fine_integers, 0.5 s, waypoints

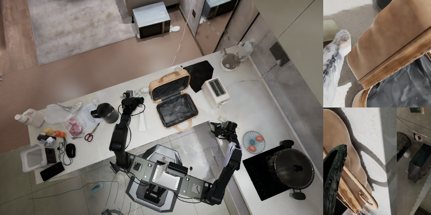R 476 -208 69, 27 58 -77, -71 -42 -57, 65. L 485 373 272, 93 -15 -34, 7 -82 56, 71. Camera 118 85 1426, 27 10 -96, 34 -94 0
47554,-20781,6905,-21914,10881,240,6473,48453,37335,27240,21966,5358,14530,7116

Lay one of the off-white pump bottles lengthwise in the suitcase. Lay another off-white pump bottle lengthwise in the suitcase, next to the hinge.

50098,-28505,8263,-20479,18421,-1682,8763,42816,40860,18378,23435,11004,14620,8814
